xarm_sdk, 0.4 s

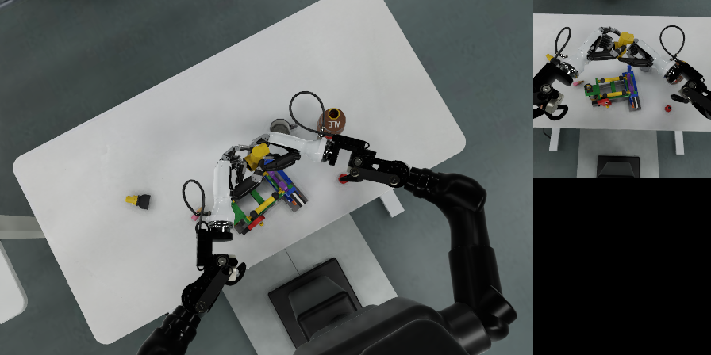R 490 6 268, -11 91 39, 99 15 -6, 25, tips -67 134 179, -67 174 195, -65 125 143, -84 131 131, -103 137 120. L 496 -11 332, 16 -98 12, 98 16 -8, 25, tips 38 114 195, 42 172 210, 45 124 155, 66 127 146, 87 134 139. Camera 343 54 1395, 9 -5 -99, -48 -88 0
right.set_servo_cartesian([490.2, 6.4, 268.1, -8.2, -66.9, -74.1])
right.set_gripper_position(238)
right.move_thumb(-66.9, 134.1, 178.7)
right.move_index(-67.2, 174.2, 195.1)
right.move_middle(-65.3, 125.0, 142.6)
right.move_ring(-83.9, 131.1, 130.7)
right.move_little(-102.6, 137.3, 119.6)
left.set_servo_cartesian([496.3, -10.7, 331.7, -33.5, 81.5, -114.2])
left.set_gripper_position(223)
left.move_thumb(38.4, 114.0, 194.9)
left.move_index(41.6, 172.5, 209.5)
left.move_middle(45.5, 124.2, 154.5)
left.move_ring(66.3, 127.2, 145.6)
left.move_little(86.8, 133.9, 139.3)

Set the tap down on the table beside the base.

right.set_servo_cartesian([489.5, 6.2, 268.4, -8.9, -67.1, -73.2])
right.set_gripper_position(388)
right.move_thumb(-67.3, 131.2, 180.1)
right.move_index(-66.5, 178.3, 195.3)
left.set_servo_cartesian([496.3, -10.9, 331.5, -33.5, 81.5, -114.2])
left.set_gripper_position(0)
